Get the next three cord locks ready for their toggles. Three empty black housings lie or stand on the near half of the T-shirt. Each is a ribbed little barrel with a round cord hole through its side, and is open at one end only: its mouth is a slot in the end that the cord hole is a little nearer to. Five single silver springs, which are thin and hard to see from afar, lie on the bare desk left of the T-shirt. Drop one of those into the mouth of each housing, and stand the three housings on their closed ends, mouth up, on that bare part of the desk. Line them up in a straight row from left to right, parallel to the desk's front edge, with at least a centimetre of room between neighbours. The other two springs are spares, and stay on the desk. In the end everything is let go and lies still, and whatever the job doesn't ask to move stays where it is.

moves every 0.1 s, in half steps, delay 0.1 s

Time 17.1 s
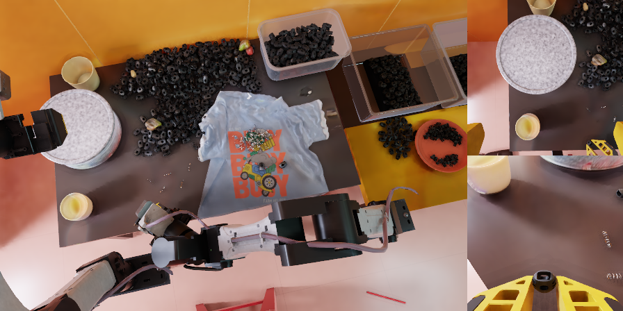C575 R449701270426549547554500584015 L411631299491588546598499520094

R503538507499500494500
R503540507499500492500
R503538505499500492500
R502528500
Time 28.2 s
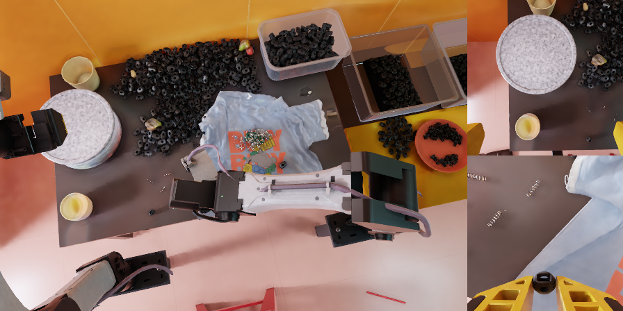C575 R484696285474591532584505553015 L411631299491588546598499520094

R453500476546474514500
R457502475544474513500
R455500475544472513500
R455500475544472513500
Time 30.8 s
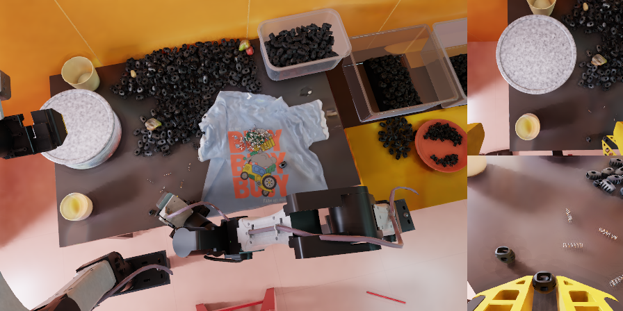C575 R460703274428551547555500584015 L411631299491588546598499520094

R501498496
hold
hold
hold
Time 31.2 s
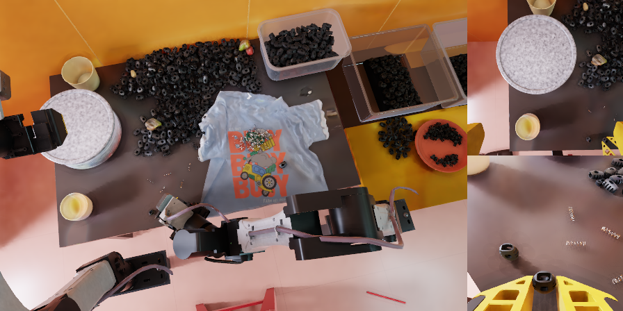C575 R460703274428551547554499584015 L411631299491588546598499520094

hold
hold
R500506500
R502512498
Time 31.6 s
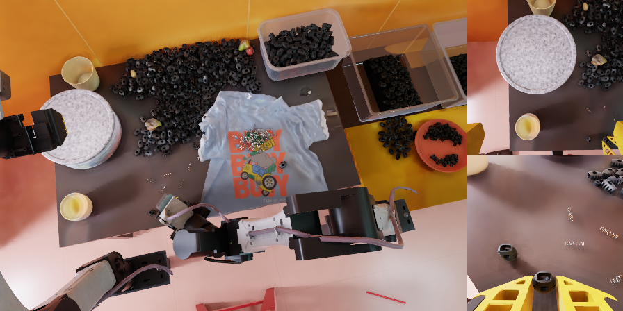C575 R460703274428550548555499584015 L411631299491588546598499520094

R502514498
R504518499
R502518500
R500514500
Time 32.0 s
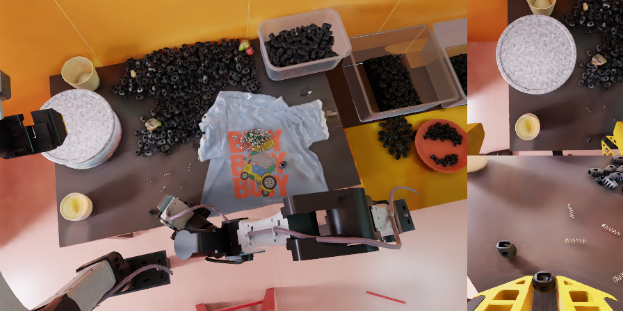C575 R460704274428550548555499584015 L411631299491588546598499520094

R502512500
R500506500
hold
hold
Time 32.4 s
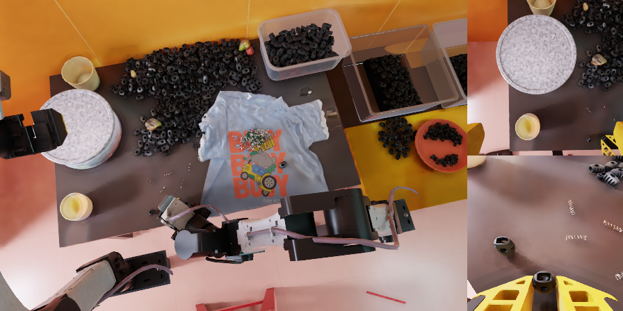C575 R460705274428550548555499584015 L411631299491588546598499520094

hold
hold
hold
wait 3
R498500500500500500532
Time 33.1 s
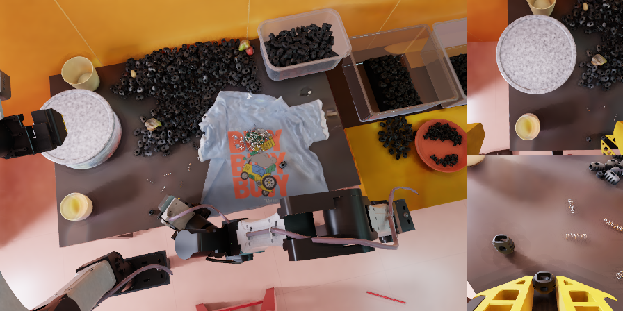C575 R460706274428551548555498584015 L411631299491588546598499520094

R498500500500500500532
R498498500500500500517
hold
hold
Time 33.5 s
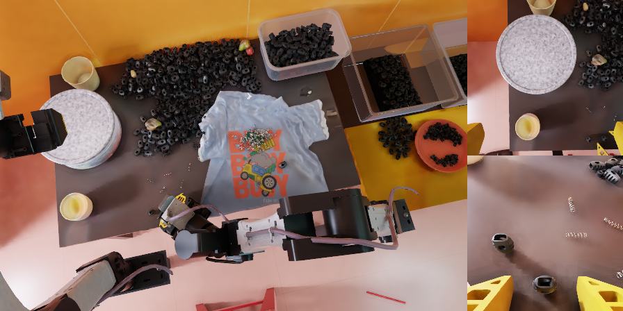C575 R460706274428551548555498584046 L411631299491588546598499520094

hold
R498476500
R498456500
R496434499495494495500
R496414499489488490500
R500416502482478489500
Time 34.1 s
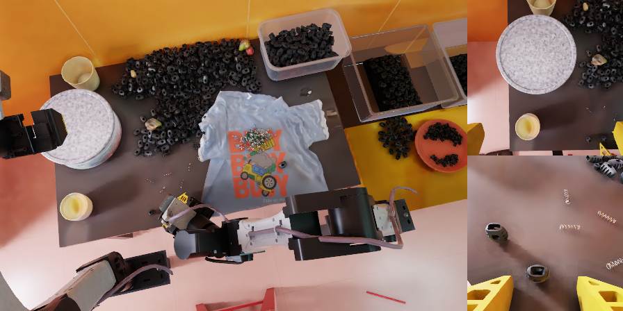C575 R464706273433558547553493584046 L411631299491588546598499520094

R501418508477470490500
R521436520476466486500
R540452519477462482500
R552460514479458478494
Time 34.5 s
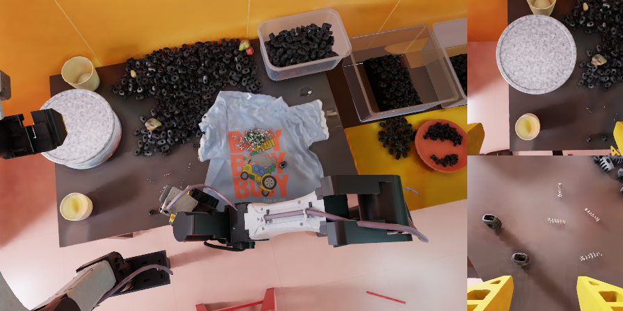C575 R468700277438571534543494590046 L411631299491588546598499520094

R567472513482456475494
R571480513484456473495
R571482513484454473500
R570480515486454473500
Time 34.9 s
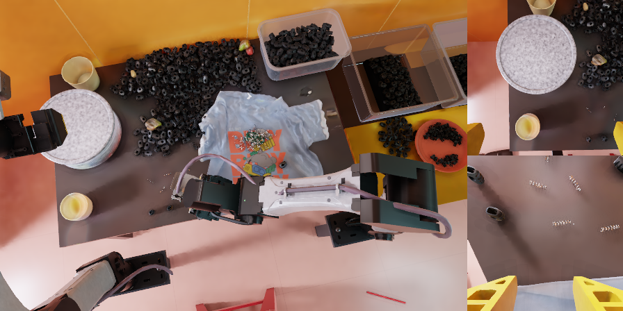C575 R480698281450585517526496597040 L411631299491588546598499520094

R566474517488454476500
R556464517491454480495
R545454521494454485495
R543452525496454485500
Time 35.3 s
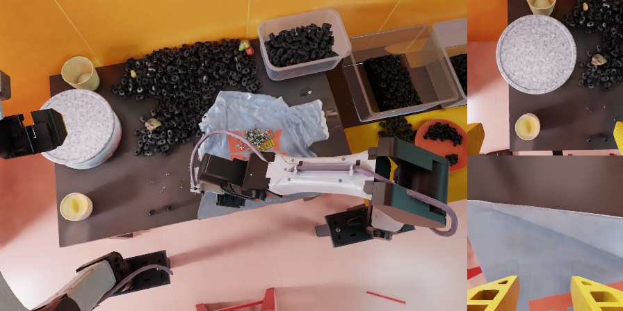C575 R497701285472596503507499600036 L411631299491588546598499520094

R544454529498454486500
R546460532503456484500
R549464534505456485500
R553470537507456481500
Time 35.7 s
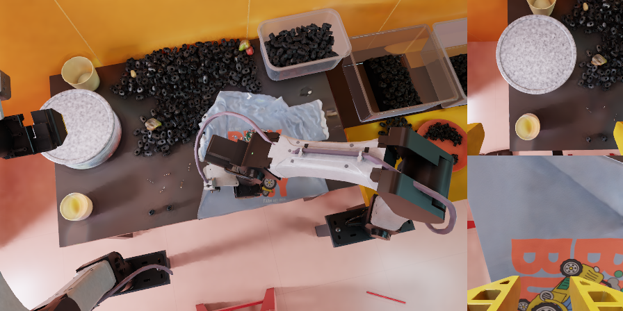C575 R508699289490599496486503599035 L411631299491588546598499520094

R556472541509458479500
R557474546514458478500
R559478548516458478500
R563480549518458477500
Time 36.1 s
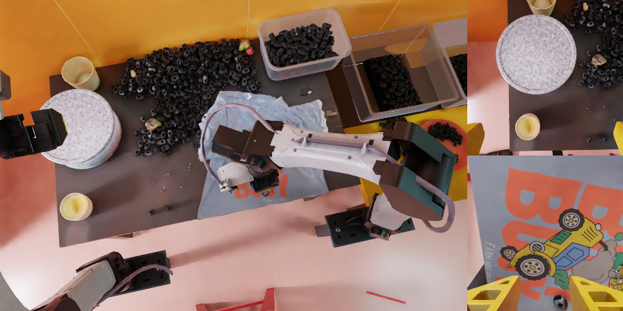C575 R519697293507600498467504594035 L411631299491588546598499520094

R565482547518460477500
R549482536515470484500
R552484531515472482500
R553486525518472479500
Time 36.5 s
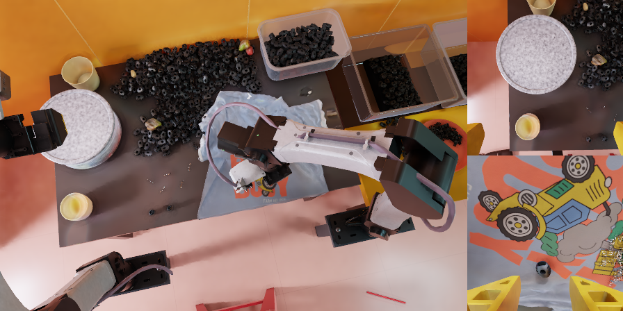C575 R527696299519598508450503587035 L411631299491588546598499520094

R547486520515476482500
R534498516512476486500
R523504510509476491500
R517506505507480493500
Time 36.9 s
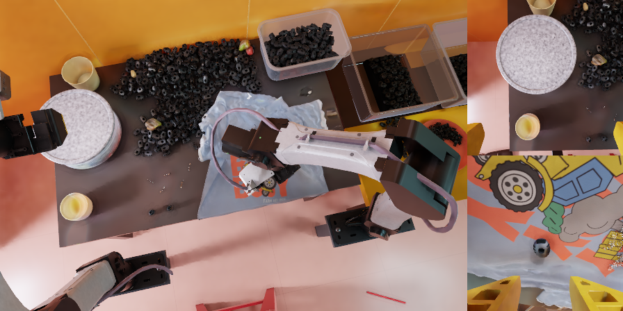C575 R533697302527595517440503580035 L411631299491588546598499520094

R510506500505486497500
R506506499502492498500
R507510497
R509514495
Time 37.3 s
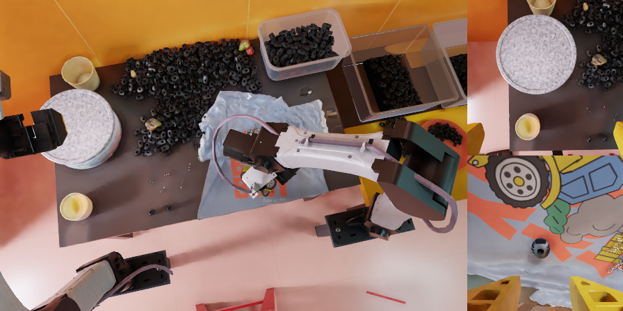C575 R533698303528594521435502576035 L411631299491588546598499520094

R511518494
R511516494
R509512493
R509510493
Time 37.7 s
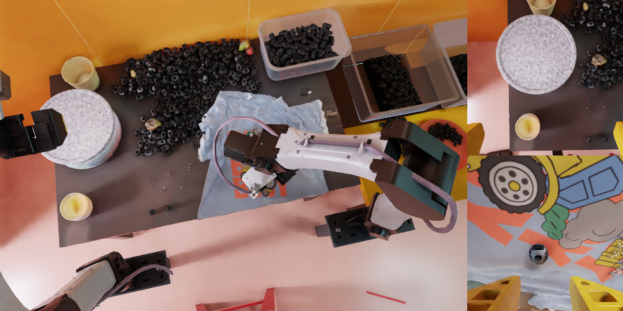C575 R533700303527594522435501576035 L411631299491588546598499520094

R509508493
R509506493
R511506494
R509506493
R507504495
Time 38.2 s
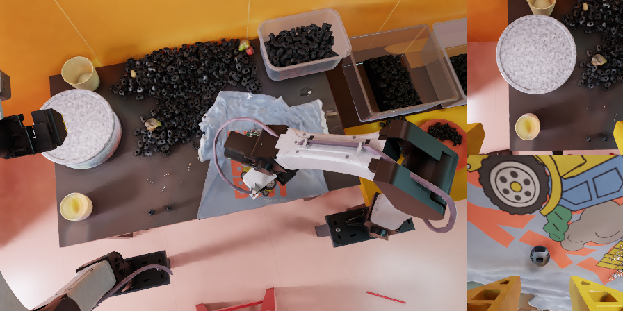C575 R534700303528594522435502576035 L411631299491588546598499520094

R503502496
hold
hold
hold
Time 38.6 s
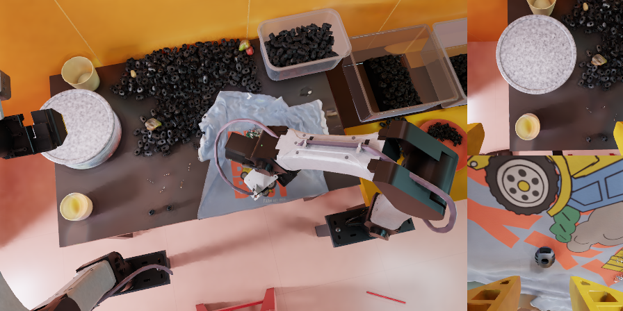C575 R535701303529593522435503576035 L411631299491588546598499520094

hold
R500508500
R502516500
R502518500498502502500
R504520499
R504518501
